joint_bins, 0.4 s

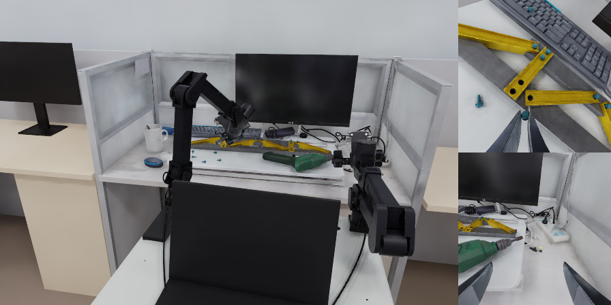R joints 6 2 2 -4 5 -6, 243 -293 111, 99 2 -11, 3 -99 11, 88. L joints -28 96 60 -18 -36 -66, 404 205 55, 66 31 -69, 65 -70 30, 9. Camera -964 -97 593, 90 20 -39, 22 -98 1

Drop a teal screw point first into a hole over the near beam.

128 128 128 128 128 128 255 130 130 117 154 115 193 0
